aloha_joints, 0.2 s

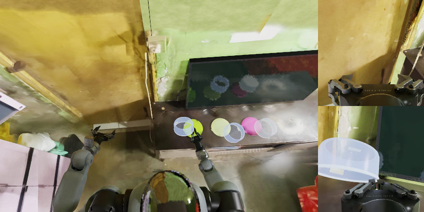R joints -84 68 13 77 7 34 6, 468 -224 64, 98 20 -1, 20 -97 15, 6. L joints 116 -42 -61 -126 -52 35 4, 421 346 233, 78 -20 -60, -26 -97 0, 102. Camera 35 16 1336, 43 0 -90, -3 -100 -1
[2.018, -0.727, -1.064, -2.197, -0.901, 0.611, 0.062, 1.00, -1.473, 1.186, 0.235, 1.351, 0.117, 0.587, 0.101, 0.06]

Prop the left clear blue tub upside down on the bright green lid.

[2.018, -0.727, -1.064, -2.197, -0.901, 0.611, 0.062, 1.00, -1.449, 1.220, 0.244, 1.254, 0.245, 0.669, 0.006, 0.00]
